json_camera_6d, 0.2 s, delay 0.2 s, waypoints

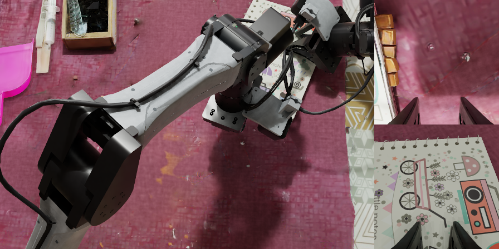R 206 -155 924, -59 -11 80, 51 -82 26, 29. L 78 -13 866, 7 36 93, -41 86 -31, 35. Camera 840, -6 -36 -93
{"right": {"position": [0.206, -0.155, 0.924], "rotation": [-0.633, -0.556, -0.538, 0.506, -0.824, 0.256], "gripper": 0.029}, "left": {"position": [0.078, -0.013, 0.866], "rotation": [0.911, 0.357, -0.205, -0.406, 0.860, -0.308], "gripper": 0.035}}

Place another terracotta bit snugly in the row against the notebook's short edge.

{"right": {"position": [0.205, -0.130, 0.941], "rotation": [-0.664, -0.571, -0.482, 0.493, -0.819, 0.292], "gripper": 0.029}, "left": {"position": [0.044, -0.029, 0.858], "rotation": [0.966, 0.196, -0.170, -0.241, 0.921, -0.307], "gripper": 0.035}}
